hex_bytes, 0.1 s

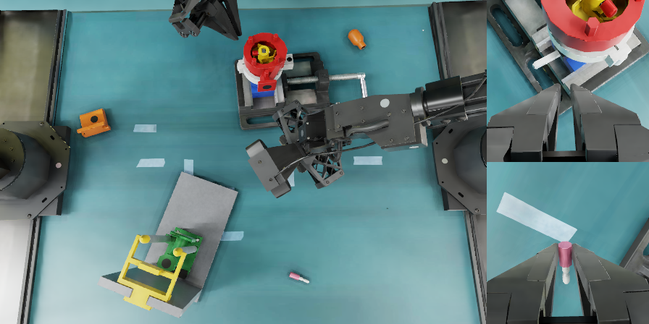R 84 626 160, -18 98 6, -53 -15 84, 9. L -26 538 371, 55 76 -34, -49 -3 -87, 7. Camera 673, -2 97 23, 100 2 0

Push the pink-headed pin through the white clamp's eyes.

7EE84D7C47678B0830FFF800800800800800800E98
